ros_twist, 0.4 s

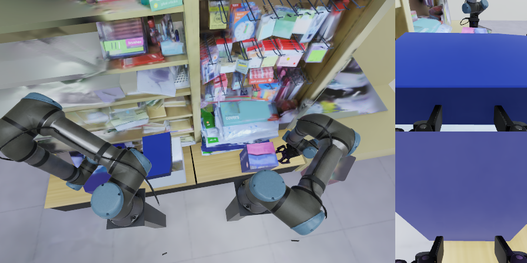R 339 -630 344, 2 73 -68, 100 -1 1, 60. L 334 292 592, 8 -92 -38, -100 -9 -1, 60. Camera -154 -39 1804, 47 -2 -88, -9 -100 -2

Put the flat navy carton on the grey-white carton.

right_twist: {linear: {x: 0.000, y: 0.000, z: 0.000}, angular: {x: 0.00, y: 0.00, z: 0.00}}
right_gripper: {position: 0.060}
left_twist: {linear: {x: 0.000, y: -0.011, z: 0.000}, angular: {x: 0.00, y: 0.00, z: 0.00}}
left_gripper: {position: 0.060}
